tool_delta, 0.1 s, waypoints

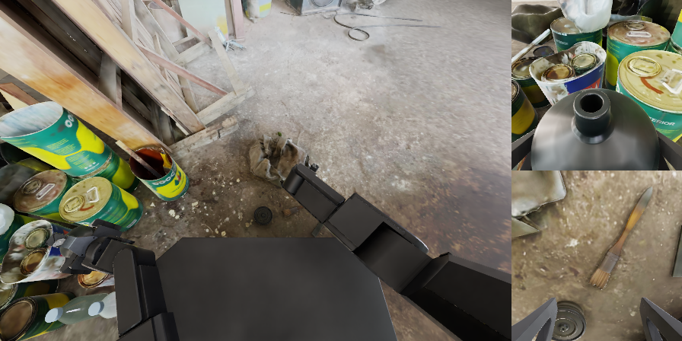R 165 649 268, 8 100 4, 74 -4 -67, 69. L -487 522 71, -91 34 22, 24 1 97, 82. Base. Camera 785, 0 86 50, 100 0 0

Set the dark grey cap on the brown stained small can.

R505507516500504523501 L495476517514502494459 B500500500
